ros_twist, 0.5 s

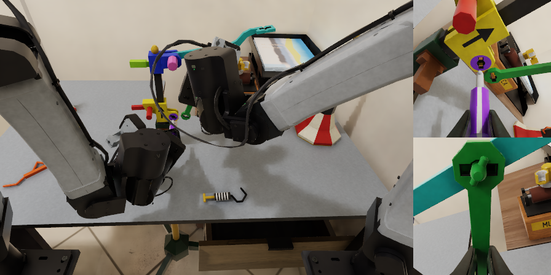R 332 -15 197, 98 13 -18, 7 -94 -35, 11. L 264 52 92, 96 -20 -17, 5 -53 85, 14. Camera -166 -14 465, 75 -2 -66, -1 -100 3

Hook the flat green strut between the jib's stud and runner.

right_twist: {linear: {x: -0.001, y: 0.006, z: -0.002}, angular: {x: 0.04, y: 0.01, z: 0.03}}
right_gripper: {position: 0.000}
left_twist: {linear: {x: 0.000, y: 0.000, z: 0.000}, angular: {x: 0.00, y: 0.00, z: 0.00}}
left_gripper: {position: 0.000}
